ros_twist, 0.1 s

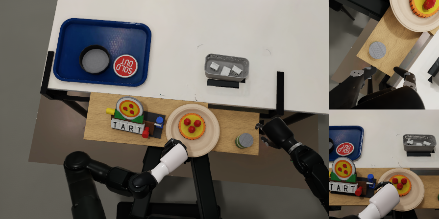R 412 -286 133, 6 21 -98, 80 57 17, 33, tips 0 98 183, 1 145 181, -8 100 123, -30 101 120, -51 110 120. L 344 36 121, 63 5 -77, 31 -93 19, 30, tips 12 107 184, 12 152 185, 14 106 127, 37 110 123, 59 116 121. Camera 226 54 1233, 22 2 -98, 9 -100 0

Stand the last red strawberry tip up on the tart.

right_twist: {linear: {x: 0.000, y: 0.000, z: 0.000}, angular: {x: 0.00, y: 0.00, z: 0.00}}
right_gripper: {position: 0.036}
right_thumb: {thumb_x: 0.000, thumb_y: 0.000, thumb_z: 0.000}
right_index: {index_x: 0.000, index_y: 0.000, index_z: 0.000}
right_middle: {middle_x: 0.000, middle_y: 0.000, middle_z: 0.000}
right_ring: {ring_x: 0.000, ring_y: 0.000, ring_z: 0.000}
right_little: {little_x: 0.000, little_y: 0.000, little_z: 0.000}
left_twist: {linear: {x: -0.007, y: 0.020, z: 0.011}, angular: {x: -0.13, y: 0.06, z: 0.12}}
left_gripper: {position: 0.035}
left_thumb: {thumb_x: 0.000, thumb_y: 0.000, thumb_z: 0.000}
left_index: {index_x: 0.000, index_y: 0.000, index_z: 0.000}
left_middle: {middle_x: 0.000, middle_y: 0.000, middle_z: 0.000}
left_ring: {ring_x: 0.000, ring_y: 0.000, ring_z: 0.000}
left_little: {little_x: 0.000, little_y: 0.000, little_z: 0.000}
